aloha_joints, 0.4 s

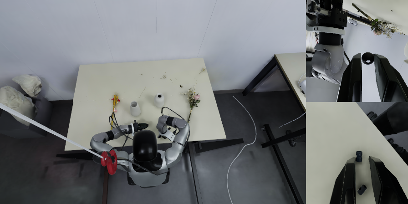R joints -94 -46 97 3 -42 -75 41, 189 -137 13, -19 -20 -96, -74 67 1, 14. L joints -82 70 -104 -16 91 18 27, 254 -1 112, 19 -95 -23, 91 26 -32, 14. Camera -106 -25 1160, 46 -3 -89, -7 -100 0
[-1.429, 1.225, -1.814, -0.279, 1.588, 0.316, 0.476, 0.18, -1.635, -0.806, 1.695, 0.049, -0.737, -1.301, 0.721, 0.17]

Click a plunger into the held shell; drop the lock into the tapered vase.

[-1.429, 1.225, -1.814, -0.279, 1.588, 0.316, 0.476, 0.00, -1.658, -0.803, 1.728, 0.048, -0.752, -1.280, 0.690, 0.18]
